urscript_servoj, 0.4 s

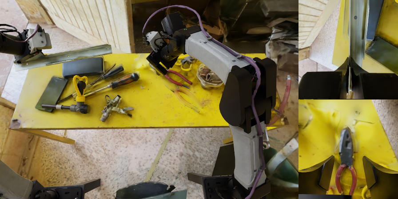R joints 21 138 116 -44 -15 -31, 494 -100 21, 27 38 -88, 81 -59 0, 66. L joints 13 123 111 -58 31 92, 495 368 122, 40 -43 -81, -92 -19 -35, 2. Camera 96 -5 613, 38 -4 -92, -5 -100 3
servoj([0.3580, 2.4149, 2.0231, -0.7677, -0.2610, -0.5344]) # right
rq_move(63) # right
servoj([0.2326, 2.1418, 1.9303, -1.0170, 0.5342, 1.5998]) # left
rq_move(249) # left

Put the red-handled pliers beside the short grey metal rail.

servoj([0.3229, 2.2893, 2.1285, -0.9874, -0.2809, -0.5410]) # right
rq_move(62) # right
rq_move(255) # left
